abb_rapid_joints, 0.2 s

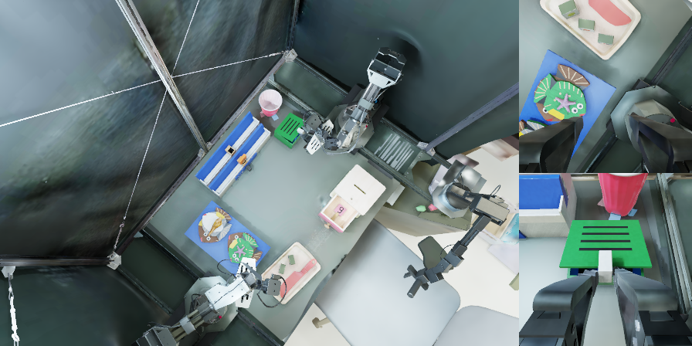R joints 8 -22 63 -51 68 129, 130 -296 103, 72 1 -69, 0 -100 -2, 14. L joints -17 -34 31 0 92 42, -44 296 232, -1 0 -100, -51 86 0, 52. Camera -40 195 1511, 14 -17 -97, -78 -62 -1
T_ROB_R: MoveAbsJ [7.8,-22.1,63.1,-51.4,67.6,128.7], vmax, fine, tool0;
T_ROB_R: g_MoveTo 13.8;
T_ROB_L: MoveAbsJ [-16.6,-33.6,30.9,-0.2,92.2,42.1], vmax, fine, tool0;
T_ROB_L: g_MoveTo 52.0;

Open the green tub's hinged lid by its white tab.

T_ROB_R: MoveAbsJ [-2.0,-29.4,57.9,-42.5,66.0,111.0], vmax, fine, tool0;
T_ROB_R: g_MoveTo 0.0;
T_ROB_L: g_MoveTo 52.3;
